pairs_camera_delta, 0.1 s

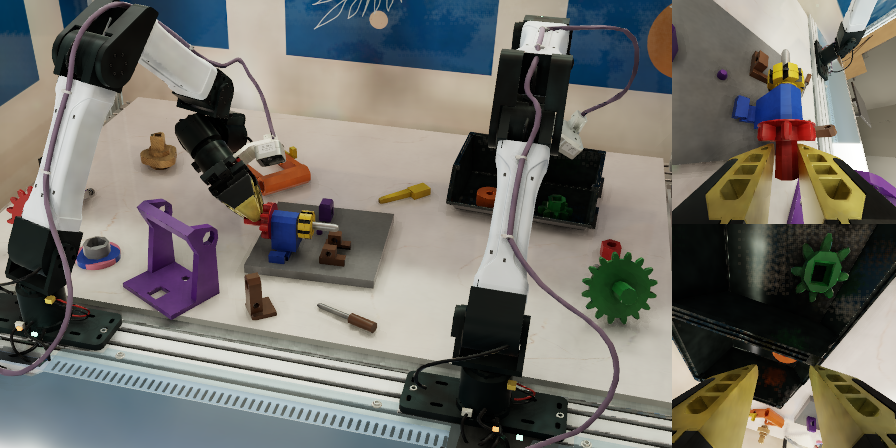R 293 -100 1452, -12 74 66, -5 66 -75, 51. L -122 -12 1338, 58 77 -27, -14 -23 -96, 20. Camera 756, 0 -85 -52

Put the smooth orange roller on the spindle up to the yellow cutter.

R: position x=-14 y=+17 z=+4 rotation rx=-4.1 ry=+0.1 rz=+4.7 grip=-1 | L: rotation rx=-0.1 ry=+0.0 rz=+0.1 grip=-20
